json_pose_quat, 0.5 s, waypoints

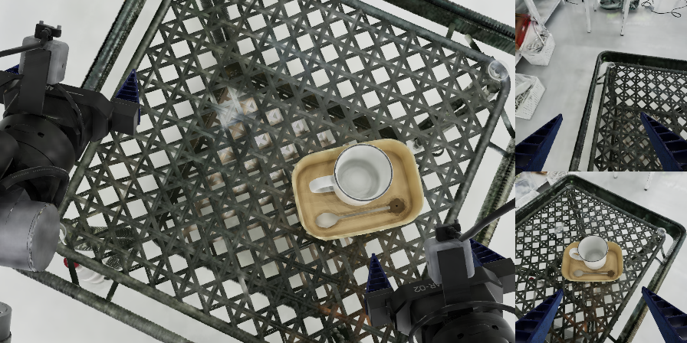R 258 -198 188, 68 24 -69, 32 -95 0, 103. L 442 211 207, 81 -14 -57, -16 -99 2, 103. Camera 166 -16 1118, 18 2 -98, 9 -100 0
{"right": {"position": [0.258, -0.198, 0.188], "rotation": [0.066, -0.907, -0.149, -0.387], "gripper": 0.103}, "left": {"position": [0.442, 0.211, 0.207], "rotation": [0.044, 0.884, -0.067, 0.461], "gripper": 0.103}}

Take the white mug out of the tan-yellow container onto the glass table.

{"right": {"position": [0.332, -0.168, 0.150], "rotation": [0.096, -0.887, -0.399, -0.213]}}
